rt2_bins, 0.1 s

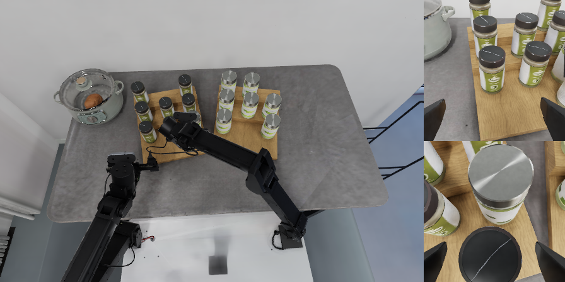R 383 82 125, 60 -4 -80, -12 -99 -4, 82. L 271 262 189, 89 -1 -45, -1 -100 1, 88. Camera -97 15 976, 46 -3 -89, -6 -100 0

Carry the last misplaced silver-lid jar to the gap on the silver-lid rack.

0 128 128 128 128 128 128 15 128 128 128 128 128 128 0
